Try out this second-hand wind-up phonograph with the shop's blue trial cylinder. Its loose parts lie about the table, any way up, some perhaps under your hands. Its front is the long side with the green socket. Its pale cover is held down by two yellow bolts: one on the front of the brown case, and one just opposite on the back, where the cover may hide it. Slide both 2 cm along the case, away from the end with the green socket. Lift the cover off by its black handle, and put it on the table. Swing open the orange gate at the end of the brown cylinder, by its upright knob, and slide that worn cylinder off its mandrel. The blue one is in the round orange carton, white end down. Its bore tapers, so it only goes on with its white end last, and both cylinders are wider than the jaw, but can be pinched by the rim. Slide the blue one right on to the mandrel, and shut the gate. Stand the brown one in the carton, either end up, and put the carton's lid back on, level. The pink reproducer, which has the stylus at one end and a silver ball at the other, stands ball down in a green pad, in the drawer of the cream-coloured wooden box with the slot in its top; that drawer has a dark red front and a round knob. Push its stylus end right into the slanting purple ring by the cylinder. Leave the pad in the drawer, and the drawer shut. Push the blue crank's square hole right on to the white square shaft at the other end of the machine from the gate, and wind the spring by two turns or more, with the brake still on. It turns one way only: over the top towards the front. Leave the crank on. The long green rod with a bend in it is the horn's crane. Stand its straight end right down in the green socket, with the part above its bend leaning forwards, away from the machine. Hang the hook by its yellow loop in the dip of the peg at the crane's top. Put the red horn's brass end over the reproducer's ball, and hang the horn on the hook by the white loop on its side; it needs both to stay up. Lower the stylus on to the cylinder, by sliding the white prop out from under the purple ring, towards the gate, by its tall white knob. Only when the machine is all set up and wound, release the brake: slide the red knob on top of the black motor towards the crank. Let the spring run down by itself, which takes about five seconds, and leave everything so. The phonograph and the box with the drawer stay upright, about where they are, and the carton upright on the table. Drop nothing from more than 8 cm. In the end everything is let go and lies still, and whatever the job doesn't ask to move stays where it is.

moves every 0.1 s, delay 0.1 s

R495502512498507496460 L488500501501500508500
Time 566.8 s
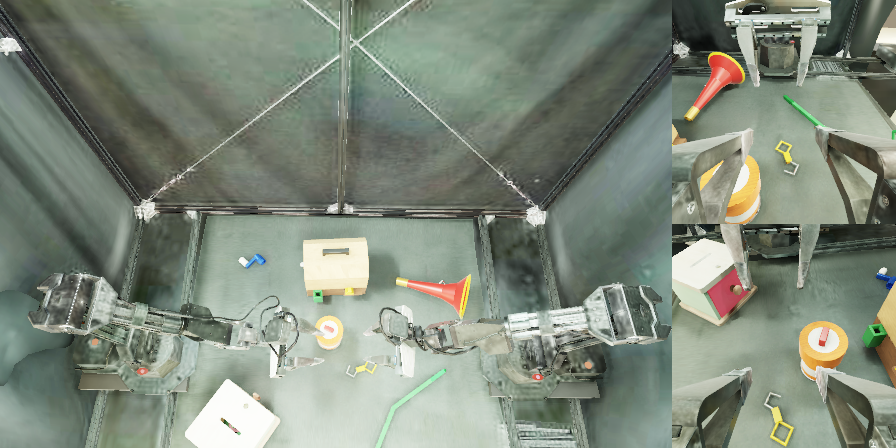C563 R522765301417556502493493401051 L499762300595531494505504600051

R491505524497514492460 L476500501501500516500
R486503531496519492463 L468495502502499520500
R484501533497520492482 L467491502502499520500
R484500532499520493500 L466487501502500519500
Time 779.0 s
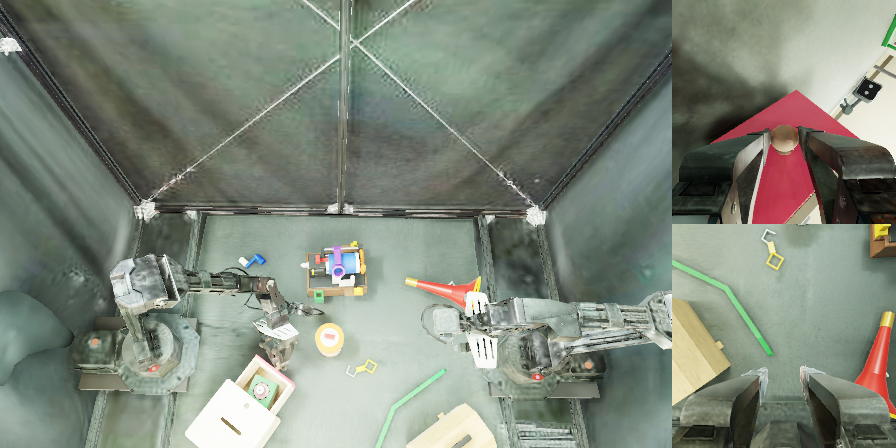C563 R571751301472596500498500400026 L471795293516565426438565544021

L505498507
L504499505
L503499504
L502499502
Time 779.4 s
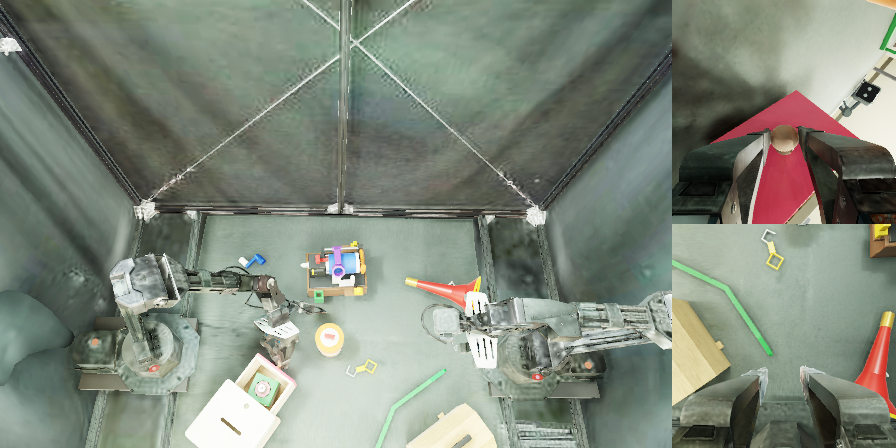C563 R571751301472596500498500400026 L472795295517566427438565544021

hold
hold
hold
L500499500500500500516
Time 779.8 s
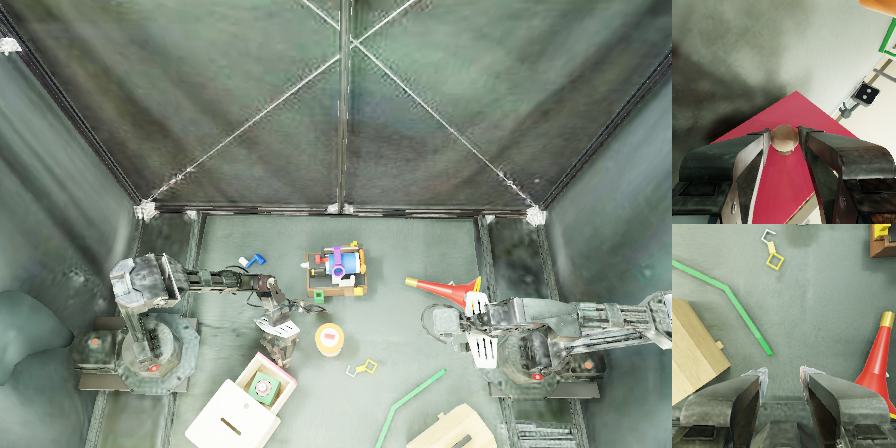C563 R571751301472596500498500400026 L472795295518566427438565544021

L500499500500500500516
L500500500500500499510
L499500498
L499500498
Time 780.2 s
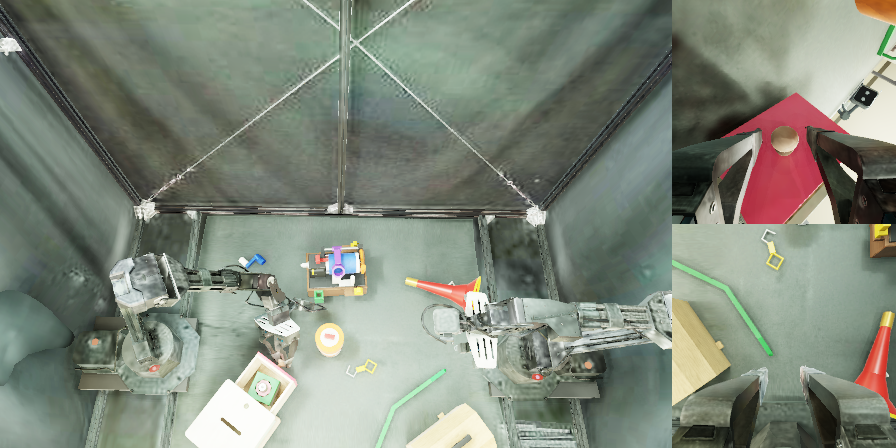C563 R571751301472596500498500400026 L472795296519566427437565543036

L499500498
L499500498
L499500498
L498500498
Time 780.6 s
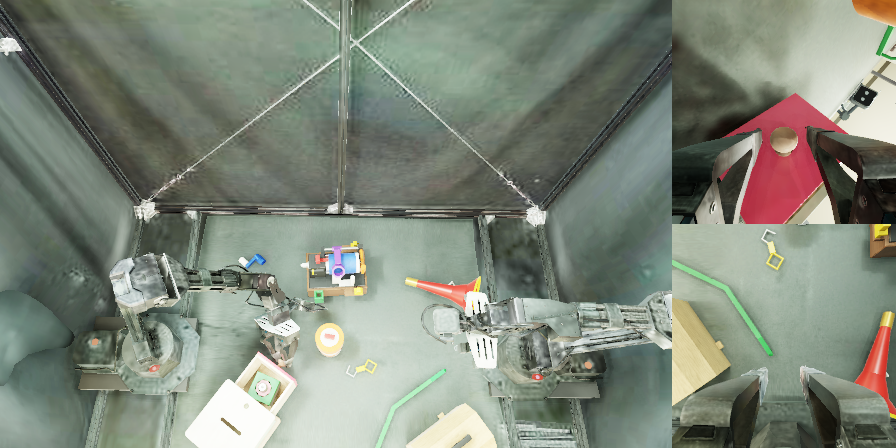C563 R571751301472596500498500400026 L472795296519566427438565543036

L498500498
L498500498
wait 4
L499492509
L496484518
L496480522506501502500
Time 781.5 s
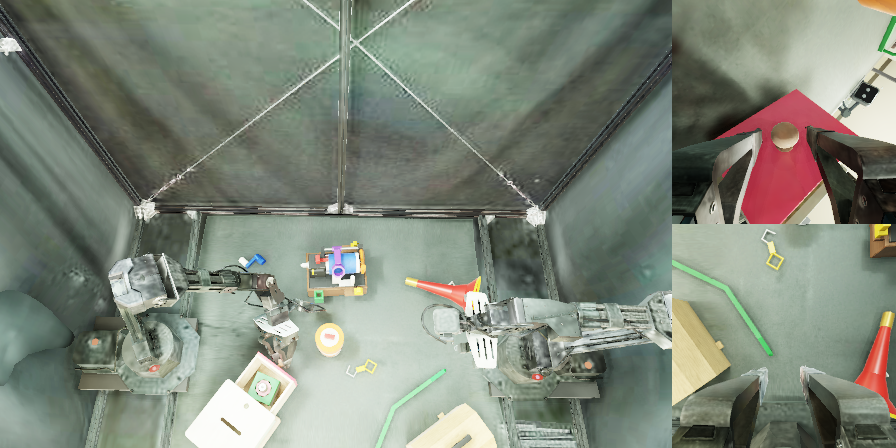C563 R571751301472596500498500400026 L471794296518566427438565544036

L497479522511502504500
L495477515516505506500
L493475511519506507500
L491473506520507507500
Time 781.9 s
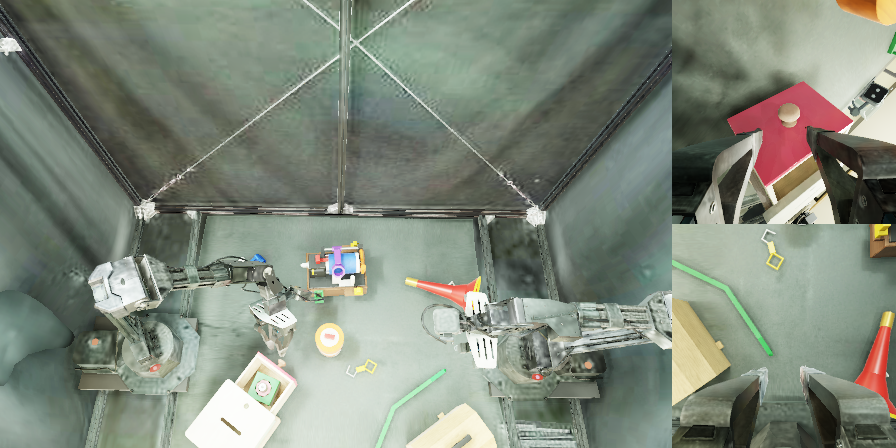C563 R571751301472596500498500400026 L468787302511576436435554553036

L489473504520506507500
L486477502520506507500
L484481500520505508500
L485489496519505508500
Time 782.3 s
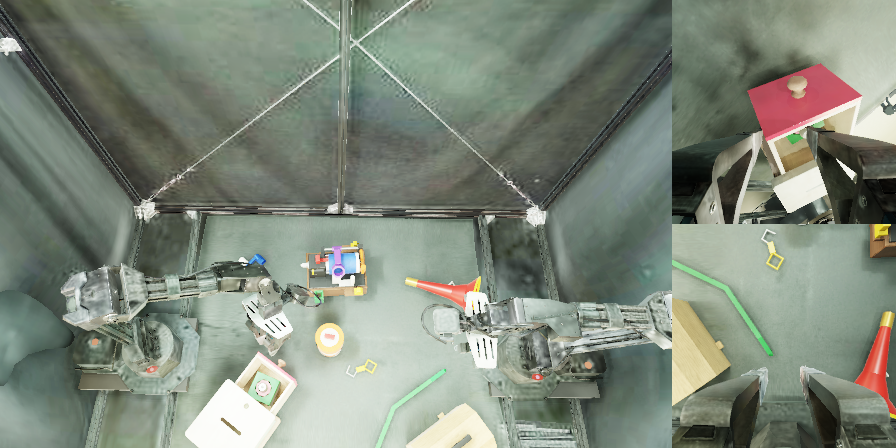C563 R571751301472596500498500400026 L463779302498589454435533568036

L487494493517505507500
L491498494513504505500
L495501496510503504500
L497502497508501503500
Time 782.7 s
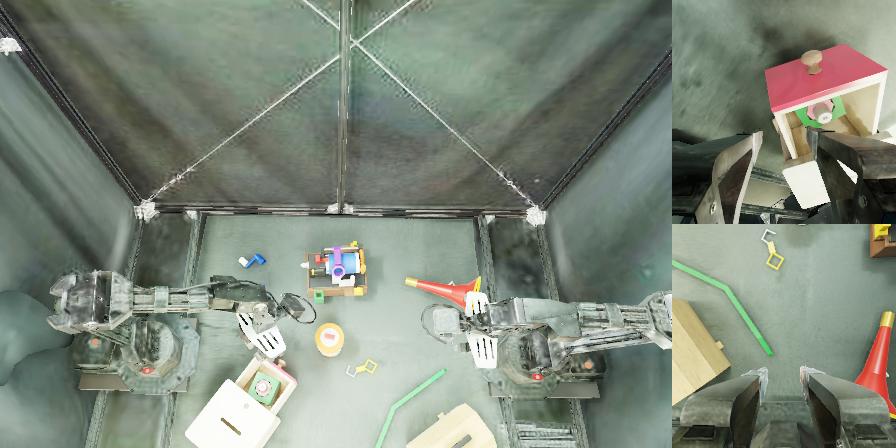C563 R571751301472596500498500400026 L457777298487595471438515577036

L498503496507501503500
L498503496506501503500
L498504496506501503500
L498505496506501503500
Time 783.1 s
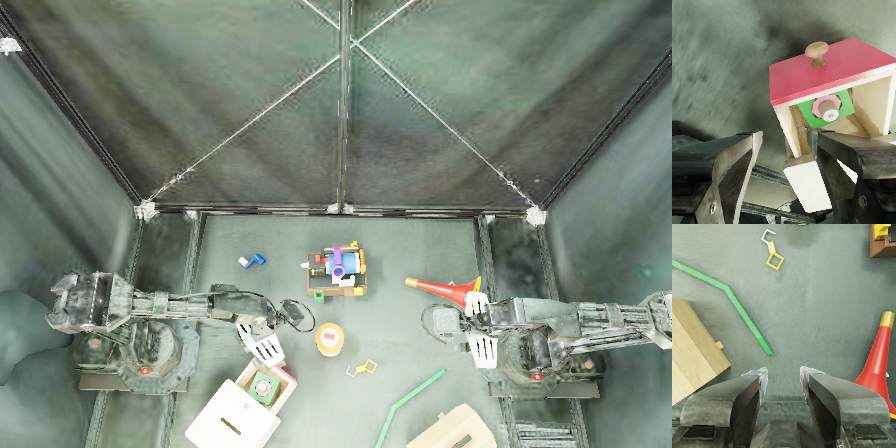C563 R571751301472596500498500400026 L456778296483596478439507579036

L498505497506501503500
L499505500504500502500
L500504501502499502500
L500504502
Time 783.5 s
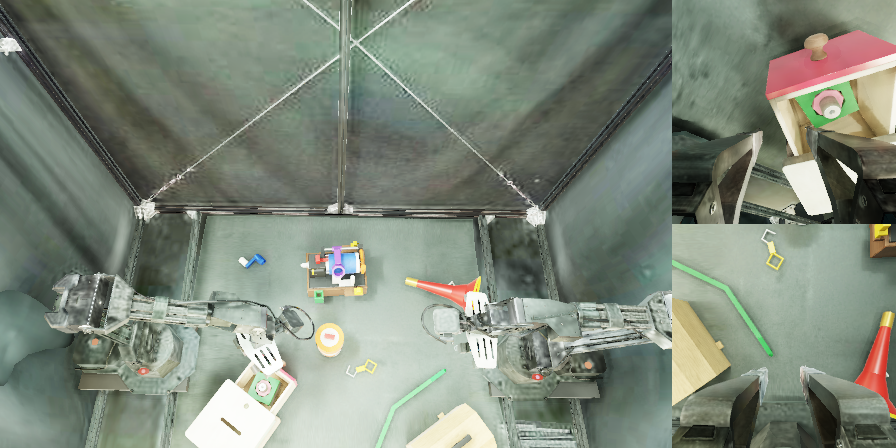C563 R571751301472596500498500400026 L455778295482597483441503581036

L501503502
L501504502
L501503502
L501503502
L501501502
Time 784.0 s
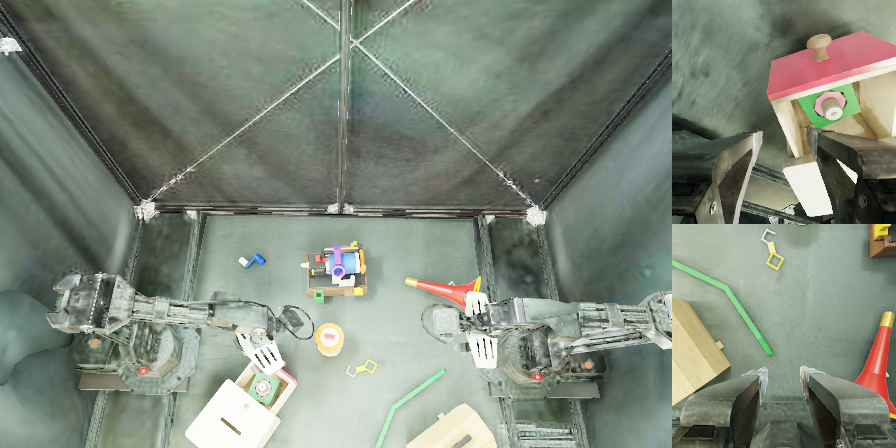C563 R571751301472596500498500400026 L455779295480597484440501580036

hold
hold
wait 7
L507505488
L513509477
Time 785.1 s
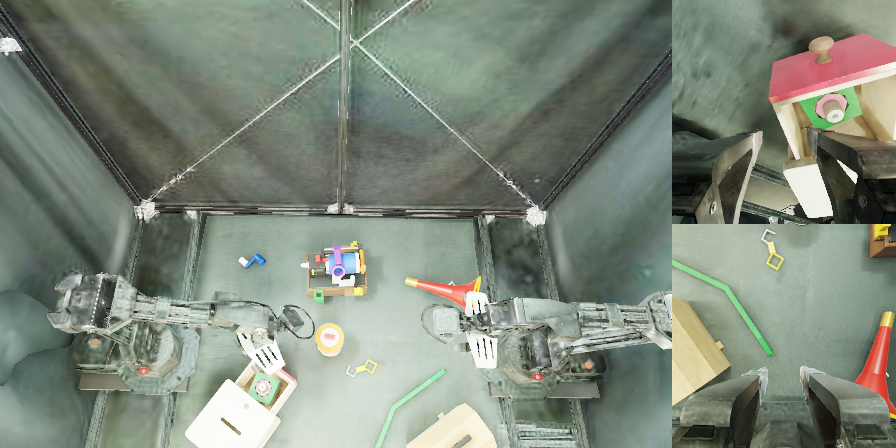C563 R571751301472596500498500400026 L455779295480597484439501579036

L516512469
L515511468
L511508476
L507508483
